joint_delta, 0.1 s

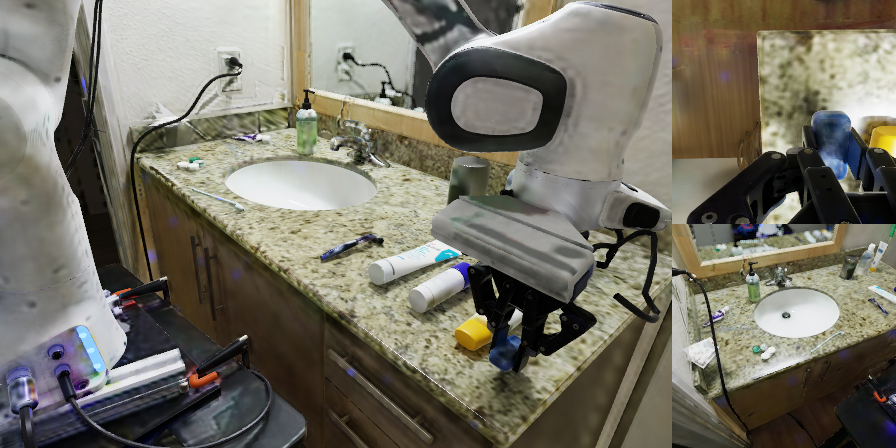R joints -24 22 -31 -120 15 136 -57, 320 -466 32, -1 3 -100, 15 99 3, 26. Camera -98 -579 373, 66 61 -43, 68 -73 2

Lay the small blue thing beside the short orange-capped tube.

R490538514536515511489475
